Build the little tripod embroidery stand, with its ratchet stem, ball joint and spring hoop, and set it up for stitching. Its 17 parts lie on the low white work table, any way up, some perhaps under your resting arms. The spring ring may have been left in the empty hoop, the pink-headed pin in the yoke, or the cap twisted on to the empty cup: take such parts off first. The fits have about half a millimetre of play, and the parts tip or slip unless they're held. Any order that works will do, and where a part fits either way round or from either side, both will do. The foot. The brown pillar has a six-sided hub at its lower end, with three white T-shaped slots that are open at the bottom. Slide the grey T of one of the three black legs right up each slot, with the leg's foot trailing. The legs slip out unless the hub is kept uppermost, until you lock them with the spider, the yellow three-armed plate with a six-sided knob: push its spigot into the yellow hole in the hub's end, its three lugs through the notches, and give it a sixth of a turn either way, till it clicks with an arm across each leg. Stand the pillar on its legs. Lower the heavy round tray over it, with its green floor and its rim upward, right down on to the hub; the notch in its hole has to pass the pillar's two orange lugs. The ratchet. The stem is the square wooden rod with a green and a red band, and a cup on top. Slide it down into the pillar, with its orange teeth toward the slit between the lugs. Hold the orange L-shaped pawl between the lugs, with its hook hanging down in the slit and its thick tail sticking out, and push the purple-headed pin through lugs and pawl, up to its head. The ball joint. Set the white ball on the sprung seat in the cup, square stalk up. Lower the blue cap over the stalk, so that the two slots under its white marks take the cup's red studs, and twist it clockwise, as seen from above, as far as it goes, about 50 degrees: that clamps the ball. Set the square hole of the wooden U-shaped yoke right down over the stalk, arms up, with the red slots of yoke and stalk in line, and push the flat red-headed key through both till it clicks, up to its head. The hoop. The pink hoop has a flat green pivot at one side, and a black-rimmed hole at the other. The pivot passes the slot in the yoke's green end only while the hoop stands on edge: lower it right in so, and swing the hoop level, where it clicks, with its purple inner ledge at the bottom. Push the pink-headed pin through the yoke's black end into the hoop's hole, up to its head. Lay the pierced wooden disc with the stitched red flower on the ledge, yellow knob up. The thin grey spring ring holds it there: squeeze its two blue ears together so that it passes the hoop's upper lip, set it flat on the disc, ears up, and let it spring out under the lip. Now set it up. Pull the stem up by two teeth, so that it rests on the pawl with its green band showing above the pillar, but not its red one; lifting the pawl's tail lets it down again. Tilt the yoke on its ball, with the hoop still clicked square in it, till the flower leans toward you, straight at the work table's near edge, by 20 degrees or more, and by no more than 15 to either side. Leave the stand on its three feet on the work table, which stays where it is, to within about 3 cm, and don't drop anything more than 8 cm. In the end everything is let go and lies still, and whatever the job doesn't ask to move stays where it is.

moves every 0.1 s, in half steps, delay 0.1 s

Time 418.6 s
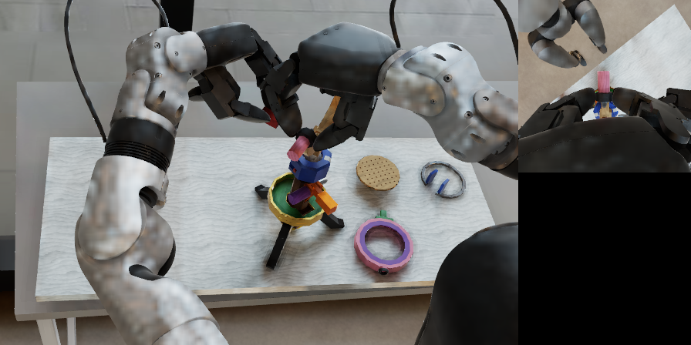C551 R526623362485596475414500552018e586605338 L518636380561570464551500586010e484623327

hold
hold
hold
L498500504
